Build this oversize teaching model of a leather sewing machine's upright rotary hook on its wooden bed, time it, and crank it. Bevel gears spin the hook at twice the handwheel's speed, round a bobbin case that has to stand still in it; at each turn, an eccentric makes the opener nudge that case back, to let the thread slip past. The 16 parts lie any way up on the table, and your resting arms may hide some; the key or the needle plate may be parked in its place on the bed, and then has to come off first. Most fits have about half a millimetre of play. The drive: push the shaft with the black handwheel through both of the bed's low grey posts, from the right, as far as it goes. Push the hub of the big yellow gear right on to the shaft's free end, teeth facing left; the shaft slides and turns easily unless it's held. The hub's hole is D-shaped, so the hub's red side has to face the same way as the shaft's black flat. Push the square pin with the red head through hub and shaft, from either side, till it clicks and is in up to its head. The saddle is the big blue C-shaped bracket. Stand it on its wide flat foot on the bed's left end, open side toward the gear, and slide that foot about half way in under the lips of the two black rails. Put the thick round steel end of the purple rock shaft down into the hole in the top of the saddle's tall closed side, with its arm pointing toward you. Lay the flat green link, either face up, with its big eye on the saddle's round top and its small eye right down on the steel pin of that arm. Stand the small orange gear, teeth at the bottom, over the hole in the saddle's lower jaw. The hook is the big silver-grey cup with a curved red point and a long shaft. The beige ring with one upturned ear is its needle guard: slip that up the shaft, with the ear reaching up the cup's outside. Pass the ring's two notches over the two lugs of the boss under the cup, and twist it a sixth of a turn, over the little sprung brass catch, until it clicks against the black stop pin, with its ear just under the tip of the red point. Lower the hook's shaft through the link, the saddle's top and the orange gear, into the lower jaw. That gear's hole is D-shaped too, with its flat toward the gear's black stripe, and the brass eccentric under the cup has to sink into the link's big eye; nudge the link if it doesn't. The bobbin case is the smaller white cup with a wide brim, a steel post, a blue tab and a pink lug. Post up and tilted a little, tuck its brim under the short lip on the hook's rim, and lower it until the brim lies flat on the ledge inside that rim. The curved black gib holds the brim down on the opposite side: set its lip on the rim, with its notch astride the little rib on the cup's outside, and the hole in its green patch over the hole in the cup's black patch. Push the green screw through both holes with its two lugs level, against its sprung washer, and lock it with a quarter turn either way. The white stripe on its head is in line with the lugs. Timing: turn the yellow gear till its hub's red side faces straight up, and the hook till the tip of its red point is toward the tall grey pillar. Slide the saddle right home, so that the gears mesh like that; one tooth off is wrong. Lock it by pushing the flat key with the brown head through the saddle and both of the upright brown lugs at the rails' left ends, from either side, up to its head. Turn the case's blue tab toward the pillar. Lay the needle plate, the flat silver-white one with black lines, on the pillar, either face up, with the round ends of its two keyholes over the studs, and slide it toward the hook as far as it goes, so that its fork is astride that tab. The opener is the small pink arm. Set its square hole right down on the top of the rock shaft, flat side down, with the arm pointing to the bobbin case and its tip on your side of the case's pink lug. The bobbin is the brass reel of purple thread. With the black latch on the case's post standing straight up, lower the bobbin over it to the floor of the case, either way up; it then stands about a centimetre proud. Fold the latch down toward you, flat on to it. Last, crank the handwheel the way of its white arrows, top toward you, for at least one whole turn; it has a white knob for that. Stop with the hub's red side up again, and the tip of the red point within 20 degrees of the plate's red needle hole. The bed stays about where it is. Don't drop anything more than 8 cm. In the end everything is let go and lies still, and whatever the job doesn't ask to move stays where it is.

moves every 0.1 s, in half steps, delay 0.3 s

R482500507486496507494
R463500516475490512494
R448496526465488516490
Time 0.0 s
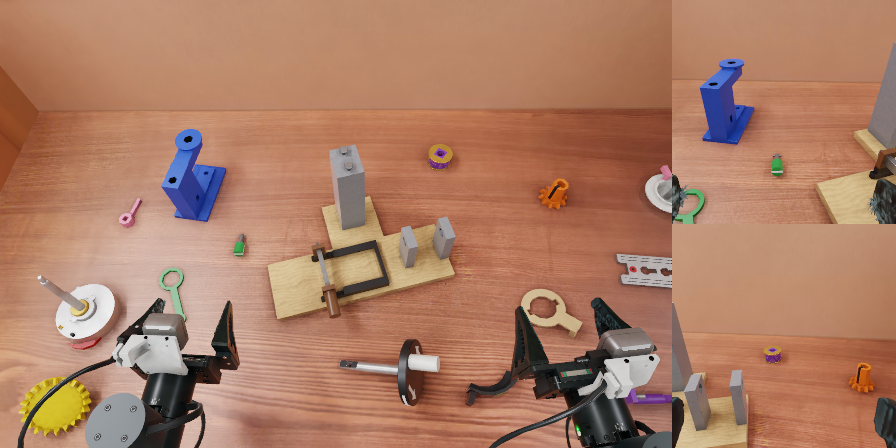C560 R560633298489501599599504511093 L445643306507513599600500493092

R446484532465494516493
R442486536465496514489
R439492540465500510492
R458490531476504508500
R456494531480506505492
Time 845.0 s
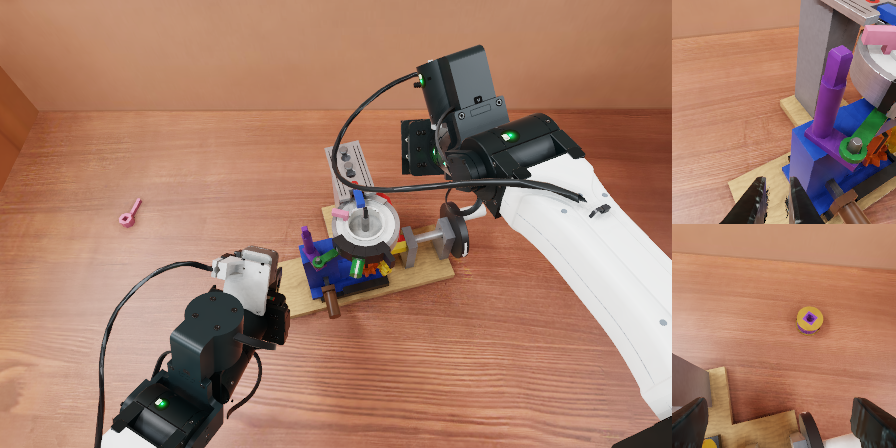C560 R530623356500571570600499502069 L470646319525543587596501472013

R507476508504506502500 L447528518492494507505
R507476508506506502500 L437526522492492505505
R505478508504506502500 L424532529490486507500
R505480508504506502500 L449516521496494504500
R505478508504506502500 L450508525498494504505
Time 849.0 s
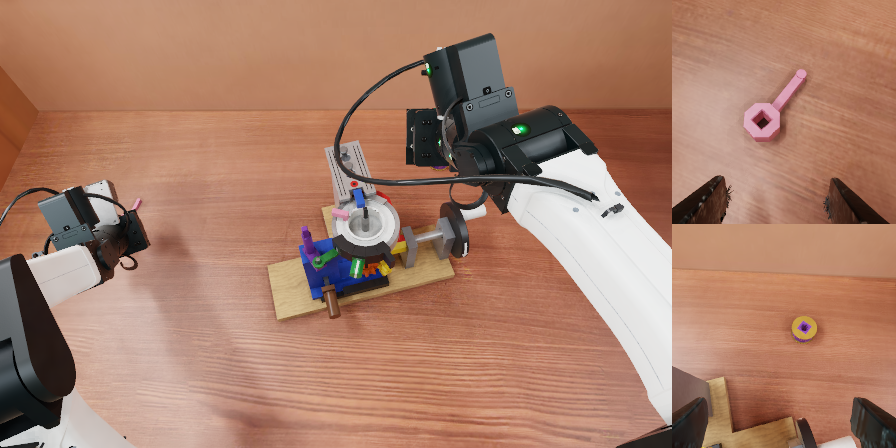C560 R531620357501569572600500499070 L394676355478571567594498533048

L480496497
L480498497
L480498497
L480498497
L480496497
L480498497
L482498497
L482498497
L482496497
L484496497
L484496499
L484496499
L484496499
L484496499
L484498497
L486498497
L492502497
L496500498
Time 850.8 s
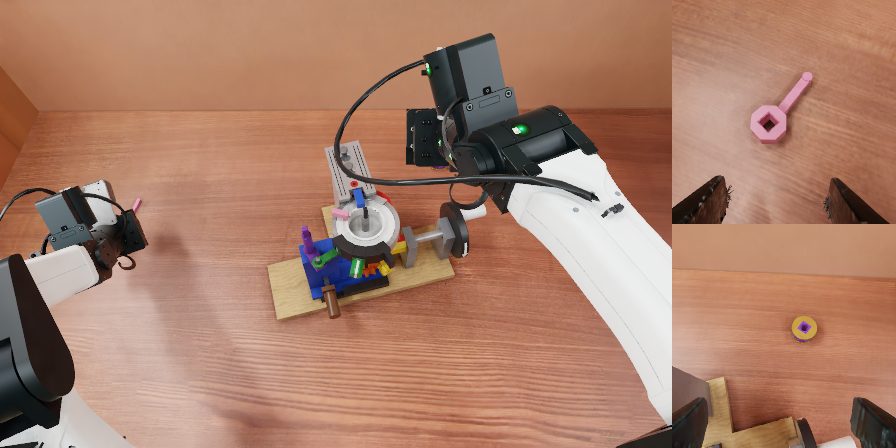C560 R531620357501569572600500499070 L392675355477571567594498534048

L496502498
L491516517
L488530531
L488536537
L494524524
L495514522
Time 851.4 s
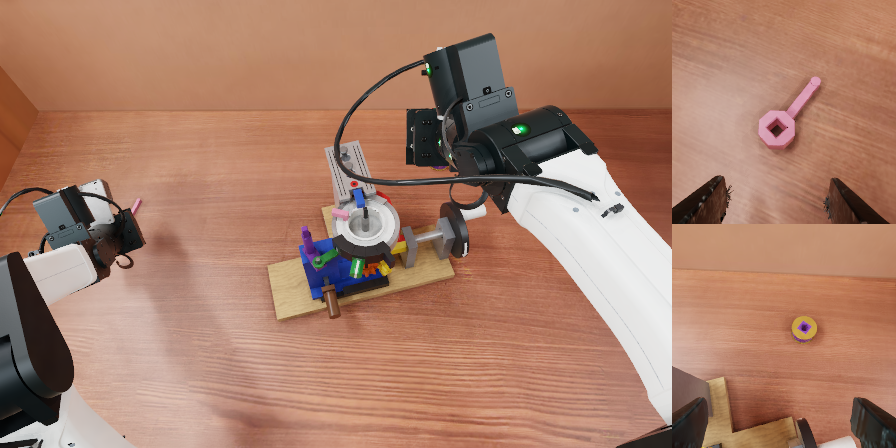C560 R531620357501569572600500499070 L390677357476571566594498535048

L496508524
L496512524
L497514518
L497512516
L499508514
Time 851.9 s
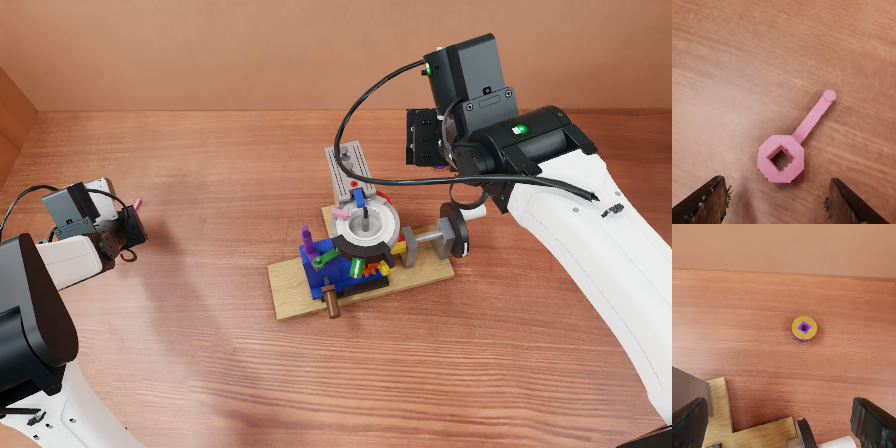C560 R531620357501569572600500499070 L388682361476571566593498536048

L497506516
L499508516
L499510516
L501506510
L502502506
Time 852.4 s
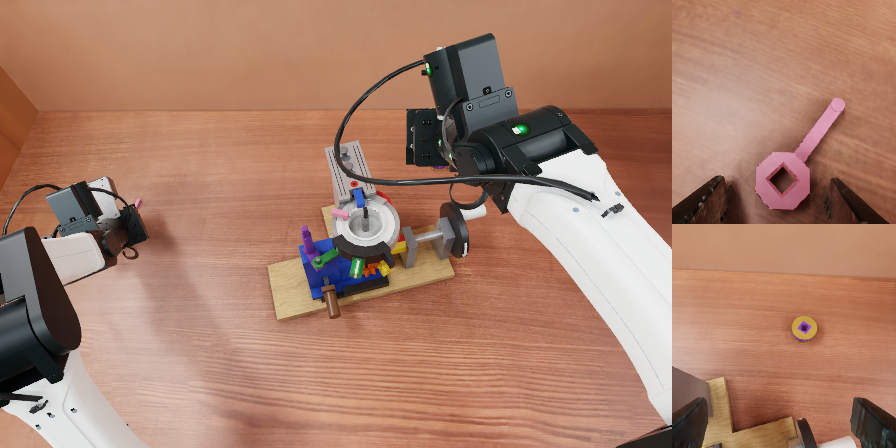C560 R531620357501569572600500499070 L387685363476571566593498536048

L504500506
L504500506
L504500506
L504502504
L504502504
L504500504
L504500504
L504500504
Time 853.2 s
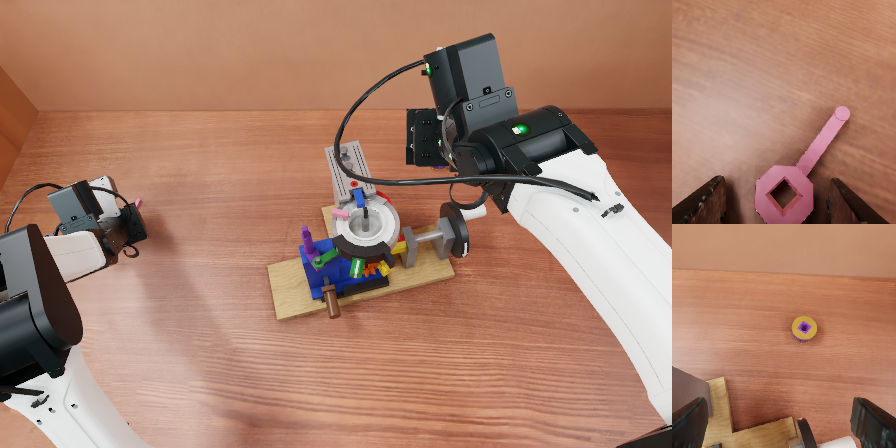C560 R531620357501569572600500499070 L386686364476571566593498536048

L504500504
L504502504
L504502504
L504500504
L506500502
L506500502
L506500502
L506500502
L506500502
L504500502
L504502502
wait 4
L502502500500502500460
L502502500500500500460
L502502500500500500472
L502502498500500500477
L502502498500500500477
L500502498498500500477
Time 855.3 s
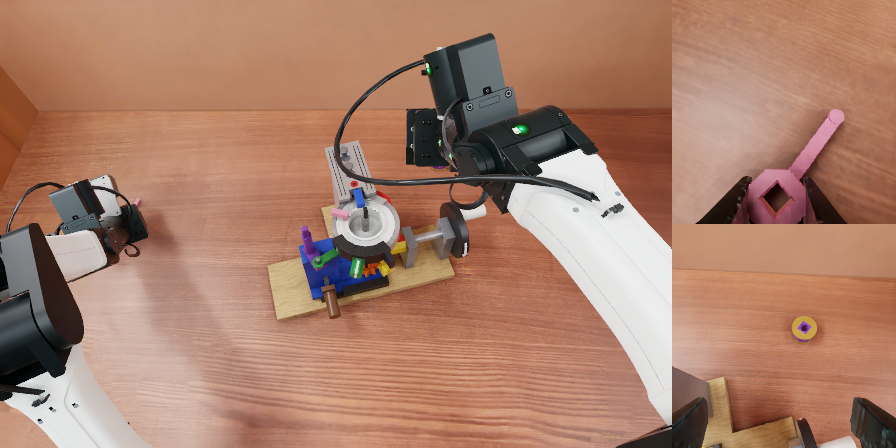C560 R531620357501569572600500499070 L387686365475571566593499536023

L502504496
L502502496
L502504496
L502504496
L502504496
L502504496
L502502496
L502502496
L502502496
L502502498
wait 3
L504472500
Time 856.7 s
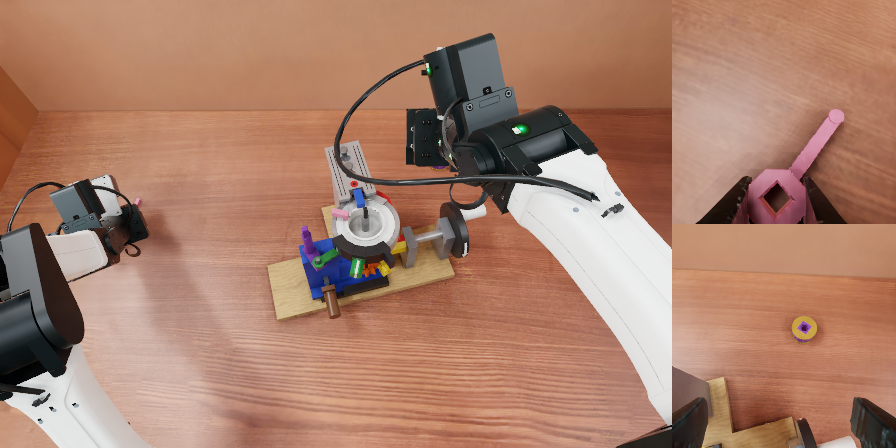C560 R531620357501569572600500499070 L387686365475571566593499536023

L508444499500502500490
L537424508502508500490
L561406520506516502490
L574398531512518505490
L576398531514518505490
L572406525512518503490
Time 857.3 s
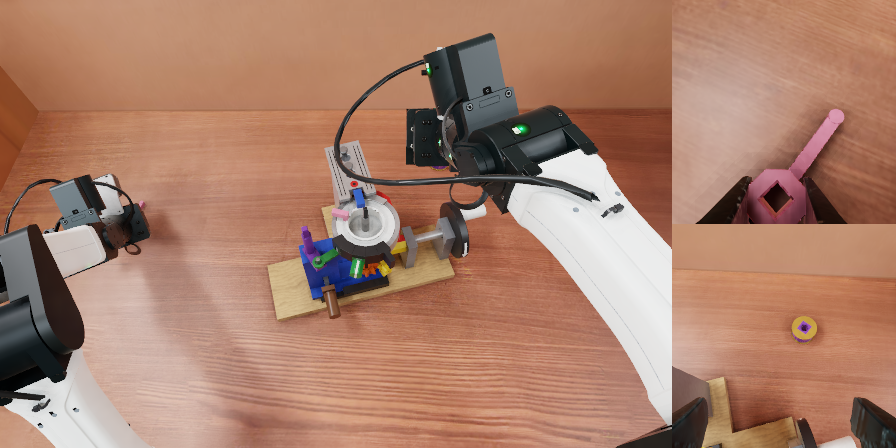C560 R531620357501569572600500499070 L392683363479575562594499533023

L569414515510516503490
L569414513510516503490
L571410513512516503490
L573410507512516501490
L570412503512516501490
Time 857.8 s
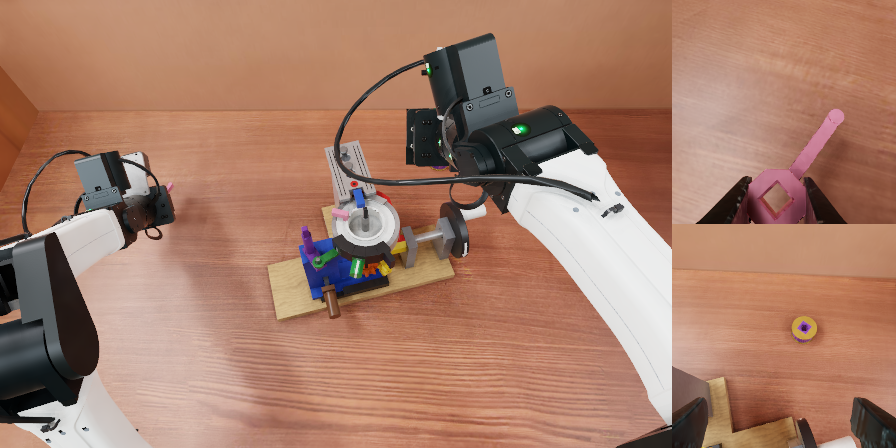C560 R531620357501569572600500499070 L409672367488575565598499520023

L572414501512516501490
L546430503510512501490
L548434499510512501490
L554432494510512499490
L570420491510516499490
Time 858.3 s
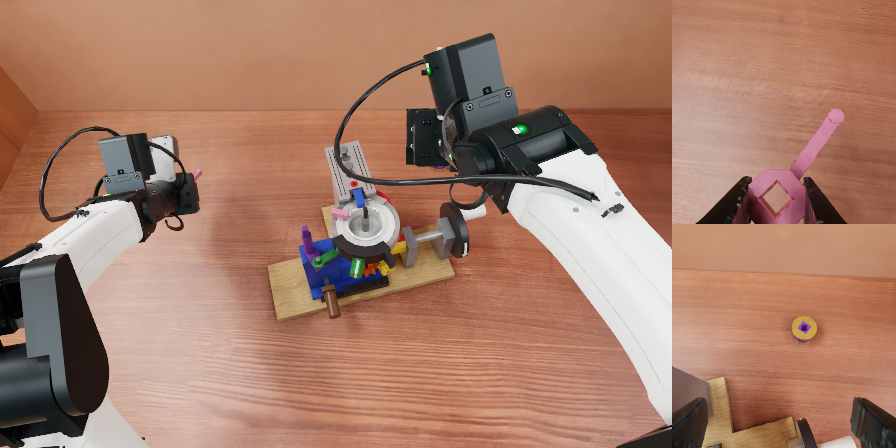C560 R531620357501569572600500499070 L425663367495574567600499508023

L577414487512518499490
L573414483512518499490
L573416481512518499490
L573420475512518499490
L572422473512518499490
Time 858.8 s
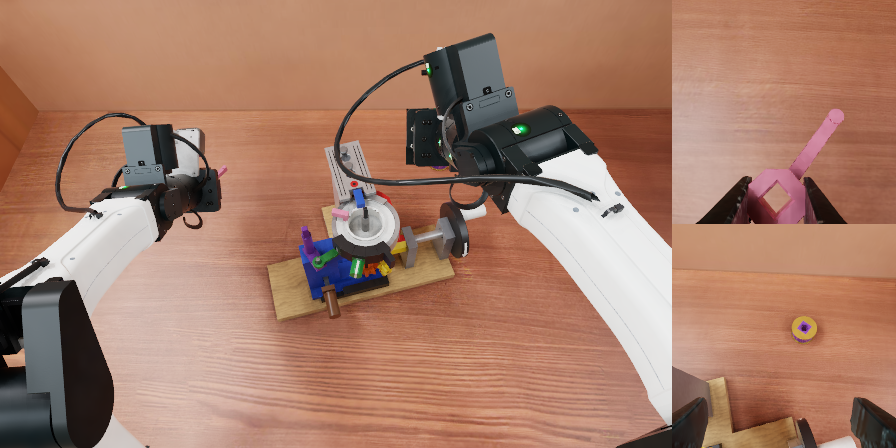C560 R531620357501569572600500499070 L439656364502575566600499498023

L570424469510518497490
L568430463508518497490
L566430462508518497490
L567428459510518497490
L565426458512518497490
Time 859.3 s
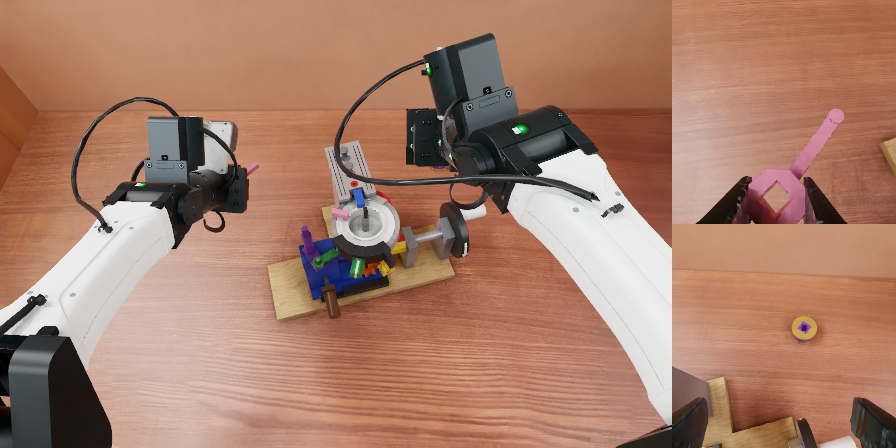C560 R531620357501569572600500499070 L454647357511575566599499485023

L563426454512518495490
L559432450510518495490
L556436444508518495490
L556440440508518495490
L554440440508518495490
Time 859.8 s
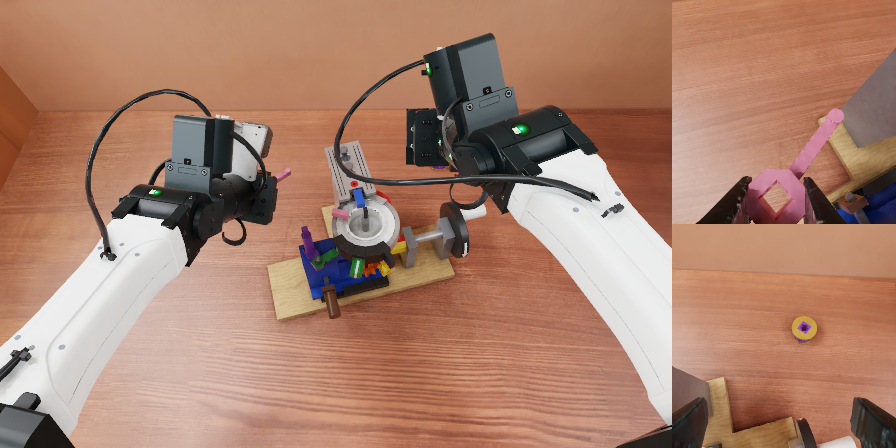C560 R531620357501569572600500499070 L468638348520574564596499471023

L535452458508512495490
L527462460506510496490
L523470458504510496490
L527472454504512496490
L523474458506510496490
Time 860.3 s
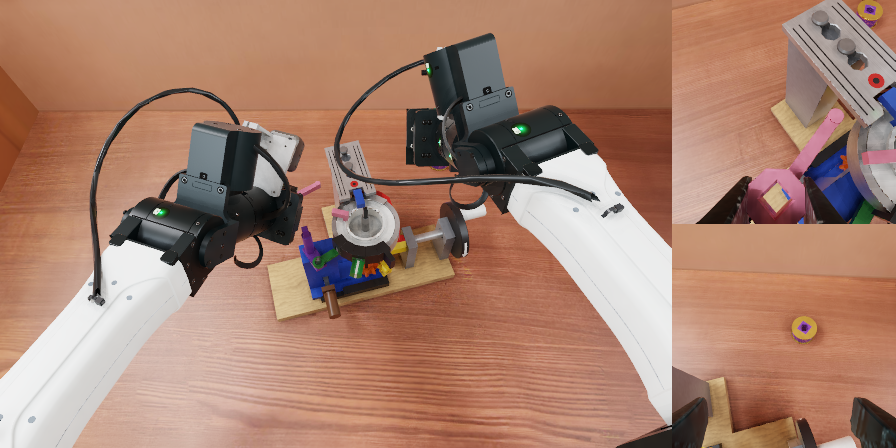C560 R531620357501569572600500499070 L478631338528573562592499460023

L517484461504508496490
L510494467500506498490
L502506476
L499514482
L497518484
